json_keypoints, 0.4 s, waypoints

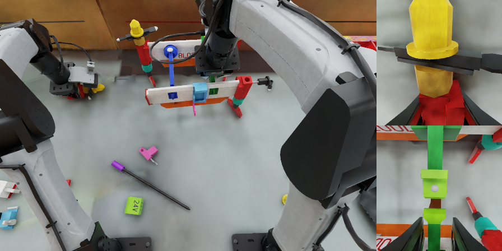R 433 -69 146, 26 2 -97, 6 -100 0, 32. L 479 381 22, 13 2 -99, -98 -13 -13, 35. Camera 80 6 553, 43 -1 -90, -3 -100 0
{"right": {"points": [402.0, -71.1, 262.2, 431.1, -43.1, 146.3, 434.1, -95.0, 146.2]}, "left": {"points": [463.8, 378.1, 141.3, 452.1, 377.0, 18.8, 506.2, 384.1, 25.9]}}

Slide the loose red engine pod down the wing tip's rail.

{"right": {"points": [400.7, -72.0, 269.3, 433.0, -42.3, 154.5, 436.1, -95.5, 153.9]}, "left": {"points": [463.8, 378.1, 141.3, 469.3, 379.2, 21.0, 488.9, 381.8, 23.6]}}
